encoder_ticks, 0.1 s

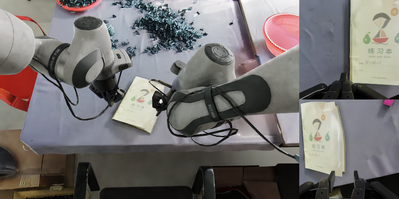R joints 9 22 23 -131 8 165 44, 475 -38 96, 10 28 -95, -32 -90 -30, 40. L joints -14 29 -13 -117 5 146 -6, 540 146 60, -2 -6 -100, -36 -93 7, 1. Camera 19 13 871, 55 0 -83, 2 -100 2
2148,2293,2311,558,2138,3920,2551,40,1886,2381,1901,716,2100,3706,1982,1

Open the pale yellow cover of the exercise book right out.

2187,2330,2288,587,2122,3936,2588,40,1886,2380,1901,716,2100,3702,1982,0
